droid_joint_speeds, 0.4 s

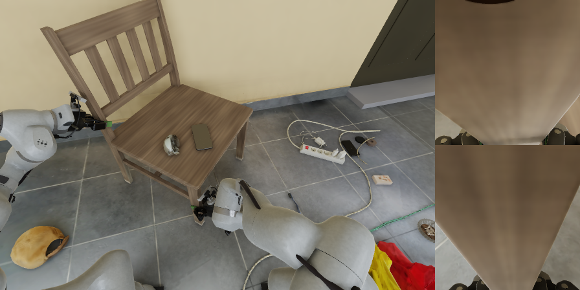R joints -2 -12 51 -150 149 157 -146, 362 78 194, 47 70 -55, 82 -57 -2, 31. L joints -70 -56 72 -111 16 133 41, 614 470 503, 65 -51 -56, -59 -81 6, 56. Camera -103 10 1146, 66 -4 -75, -3 -100 2

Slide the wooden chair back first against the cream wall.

[-0.14, 0.00, 0.09, -0.07, -0.14, -0.07, 0.10, 1.00, 0.06, 0.03, -0.03, -0.14, -0.01, 0.04, -0.07, 0.83]
